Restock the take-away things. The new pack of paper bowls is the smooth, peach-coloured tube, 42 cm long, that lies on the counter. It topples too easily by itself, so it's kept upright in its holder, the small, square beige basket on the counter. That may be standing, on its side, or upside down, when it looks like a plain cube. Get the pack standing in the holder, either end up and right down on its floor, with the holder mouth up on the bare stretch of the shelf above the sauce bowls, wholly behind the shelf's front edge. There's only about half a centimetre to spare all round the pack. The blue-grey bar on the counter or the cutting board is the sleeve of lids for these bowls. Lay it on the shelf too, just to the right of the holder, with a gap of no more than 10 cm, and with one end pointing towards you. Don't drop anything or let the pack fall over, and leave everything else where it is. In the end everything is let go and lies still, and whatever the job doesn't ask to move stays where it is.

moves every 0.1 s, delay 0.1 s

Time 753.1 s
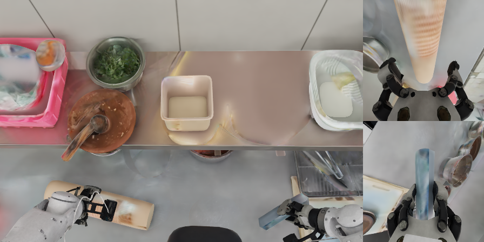C568 R568772283443577528450441563040e593670207 L404802289505598519476519405119e388682226

R471458525511511510490e501504468
R474454524510511511490
R477453523508512511490
R481451523507512511490
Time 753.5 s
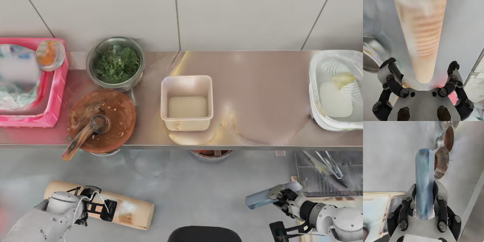C568 R558752295440562551476425562040e592671196 L404802289505598519476519405119e388682226

R483450522506511512490
R486447522506511512490e501507480
R488445522505512512490e502507482
R488444522505512513490
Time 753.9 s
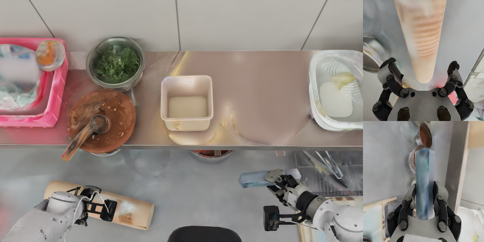C568 R553732304441547565502419559040e589672189 L404802289505598519476519405119e388682226

R488445521505512513490
R489450520504512512490
R490454520503512511490e494499495
R490460519501512510490e493498498
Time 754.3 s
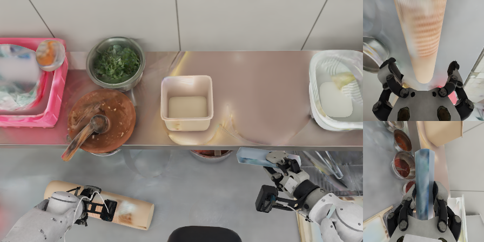C568 R551715312446535577525419554040e587672187 L404802289505598519476519405119e388682226

R489464518500512510490
R489472518498513509490
R490478518496513509490
R490484516495512508490
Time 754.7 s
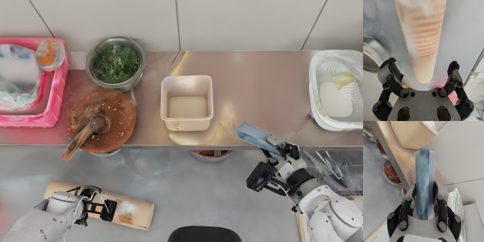C568 R548703320457530585547427549040e581669188 L404802289505598519476519405119e388682226

R491489516493512508490e486493510
R492496516491512507490e487493513
R491499515491512507490
R491502515490512507490
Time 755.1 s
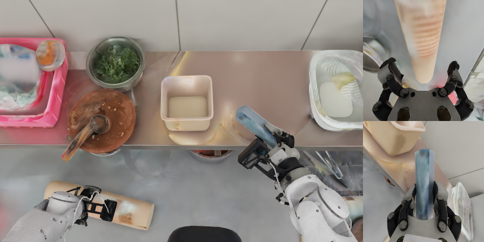C568 R546701327470536588565439546040e575666193 L404802289505598519476519405119e388682226

R491504515489512507490
R492505515489512507490
R492505515489512507490
R492505515489513507490
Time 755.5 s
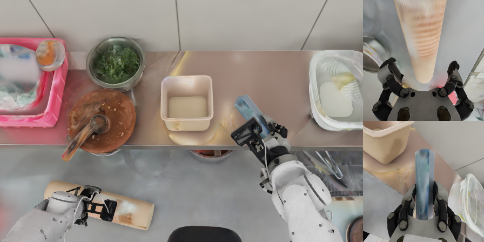C568 R544703332482547586579455541040e568664201 L404802289505598519476519405119e388682226

R491504516489513507490
R491504515489512507490e492498528
R492504516489512508490e494499529
R491505516489512508490
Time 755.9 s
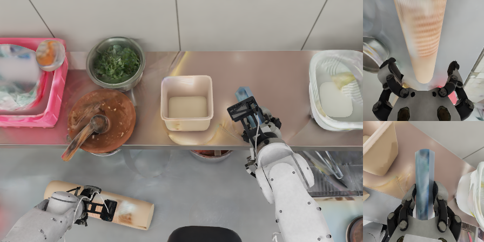C568 R542705338492560580591471530040e563663211 L404802289505598519476519405119e388682226

R491505516489512508490
R491505515489512508490
R492505516489512508490
R491505516489512507490
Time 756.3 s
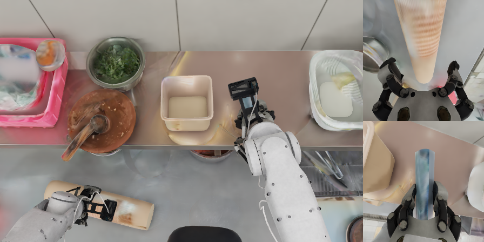C568 R540708344498571570598487516040e559664224 L404802289505598519476519405119e388682226

R491505516489512507490
R493507516490512507490
R495508514491510507490
R496505509494506504490
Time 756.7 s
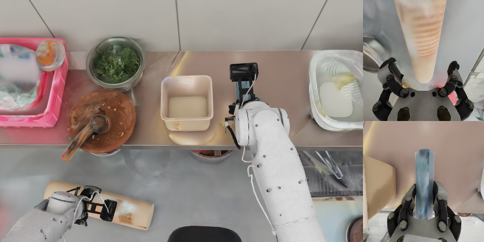C568 R537711350501582558600499499040e555667236 L404802289505598519476519405119e388682226

R498505505498502501490
R499506502e506501503
R499508500e508500502
R498507500500500501490
